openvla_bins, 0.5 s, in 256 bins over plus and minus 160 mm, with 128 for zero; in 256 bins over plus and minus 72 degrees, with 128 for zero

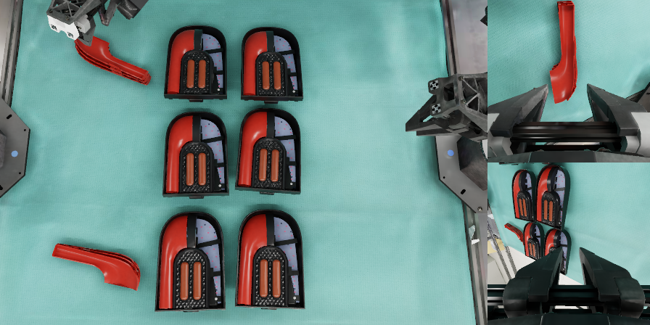R 246 -51 607, -59 19 78, 81 17 57, 20. L -261 -234 769, -12 44 89, -41 79 -45, 50. Camera 791, 1 -23 -97

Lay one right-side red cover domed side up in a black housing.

128 128 128 128 128 128 79 120 141 147 128 128 127 100
